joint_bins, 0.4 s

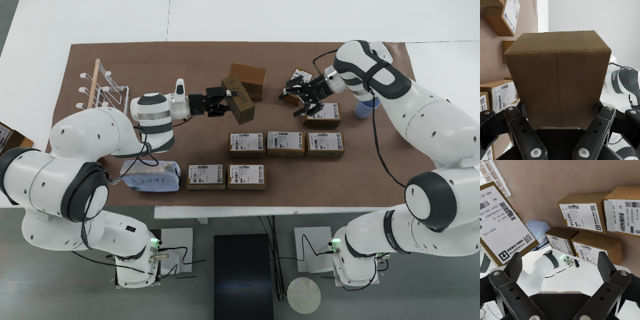R joints 12 -13 -3 -134 55 111 2, 420 -145 224, -15 77 -62, -35 -63 -69, 88. L joints -18 -8 -8 -143 -110 113 49, 439 29 236, 13 -99 -8, 1 -8 100, 79. Camera -140 10 1135, 37 1 -93, -1 -100 -1

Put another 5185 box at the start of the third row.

133 143 127 139 162 116 70 255 127 126 128 125 123 127 130 113
